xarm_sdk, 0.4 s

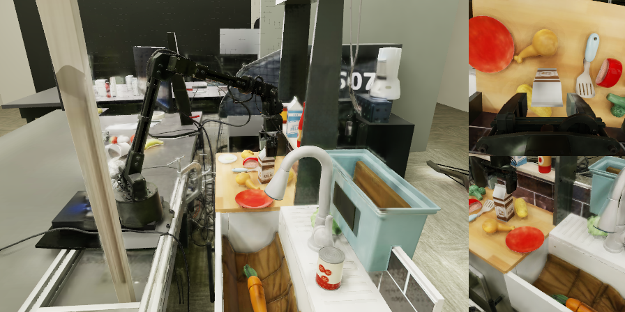R 319 189 238, 0 0 -100, -14 99 0, 50. Camera 189 -618 543, 4 93 -37, 100 -5 -2
arm.set_servo_cartesian([318.6, 188.6, 238.4, -180.0, 0.1, -171.8])
arm.set_gripper_position(850)

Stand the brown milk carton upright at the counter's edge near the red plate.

arm.set_servo_cartesian([317.2, 190.1, 227.2, -179.9, -0.1, -171.1])
